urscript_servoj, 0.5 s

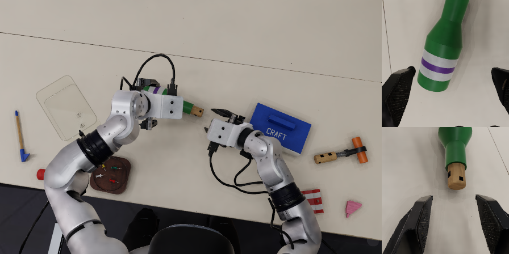R joints -41 -30 32 5 -1 18 42, 352 -8 46, 43 72 -54, 88 -22 41, 44. L joints -66 50 -50 1 7 45 -67, 364 131 85, 35 -19 -92, -94 -5 -34, 78. Camera 88 7 970, 25 3 -97, 14 -99 0
servoj([-0.7105, -0.5322, 0.5575, 0.0858, -0.0230, 0.3137, 0.7371]) # right
rq_move(117) # right
servoj([-1.1487, 0.8760, -0.8793, 0.0151, 0.1135, 0.7826, -1.1653]) # left
rq_move(13) # left

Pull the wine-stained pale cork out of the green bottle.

servoj([-0.7184, -0.5322, 0.5575, 0.0861, -0.0257, 0.3123, 0.7370]) # right
rq_move(119) # right
servoj([-1.2453, 0.8080, -1.1102, 0.0365, 0.3285, 0.7651, -1.1544]) # left
rq_move(14) # left
